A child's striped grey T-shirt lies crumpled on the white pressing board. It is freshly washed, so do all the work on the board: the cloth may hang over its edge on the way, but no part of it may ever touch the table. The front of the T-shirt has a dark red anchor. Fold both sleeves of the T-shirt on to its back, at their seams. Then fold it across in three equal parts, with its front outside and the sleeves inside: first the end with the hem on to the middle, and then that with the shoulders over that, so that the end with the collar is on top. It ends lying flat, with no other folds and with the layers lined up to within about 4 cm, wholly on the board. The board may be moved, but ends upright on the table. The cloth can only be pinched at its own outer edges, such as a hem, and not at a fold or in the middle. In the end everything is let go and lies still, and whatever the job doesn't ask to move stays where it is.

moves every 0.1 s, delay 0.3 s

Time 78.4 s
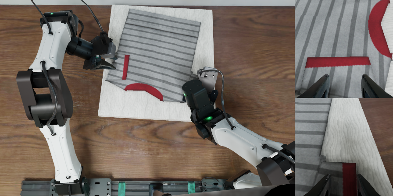C571 R545697335516553583597504478027 L478698347573568495492501400035

R505510494497500498500 L508523503494497498500
R504510494497500498489 L505518497494498498500
R503509494496500498489 L504515494494499498500
R503509494496500498490 L505513493494500498500
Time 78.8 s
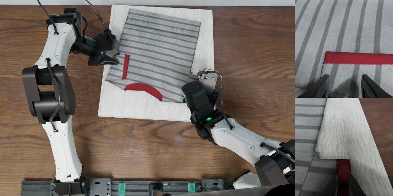C571 R546700334518555582597502477011 L480704354572569501498503400035

R503508495497500498490 L505512493495500498500
R503507496497500499490 L504512493495501498500
R503507496497500499490 L505512493495501498500
R502507496 L504510494496501498500
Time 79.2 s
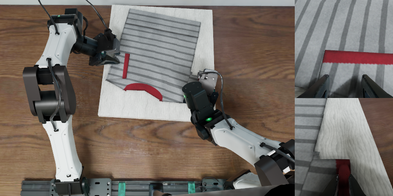C571 R546700334518554582597503477011 L480705355572569502500503400035

R503504494497499499490 L504510491496501499500
R503500493497499499490 L503510488497501500500
R505499491497497499490 L502509481497498502500
R506498490498495499490 L501509474497497504500
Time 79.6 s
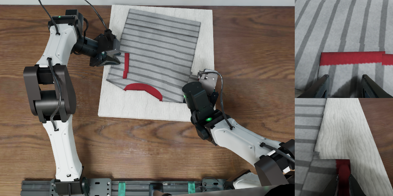C571 R546700334518554582597503477011 L481706355574567501500501400035

R506498491499492500490 L501509469496495506500
R505498492499490500490 L499509467496493508500
R501499495498491500490 L498509475495495508500
R499499496498490500490 L496509477494495509500
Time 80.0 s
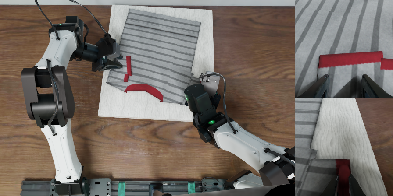C571 R549700331518555581598501478011 L484705351579562504503502400035

R498499497499490501490 L496509479496494509500
R498499496499490501490 L496508476496494509500
R495499498499491501490 L495508482495496509500
R495498498499492502490 L494508485496496509500
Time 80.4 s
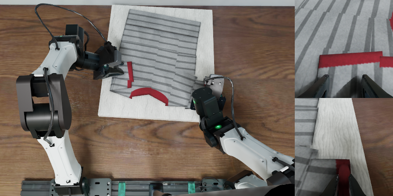C571 R552700328515556582598499482011 L485705345579561508508502400035

R496498498499492502490 L494508486497496508500
R496499498499492502490 L494508484496496508500
R496498498499492502490 L495508485496496508500
R495498498500492502490 L495508485497496508500
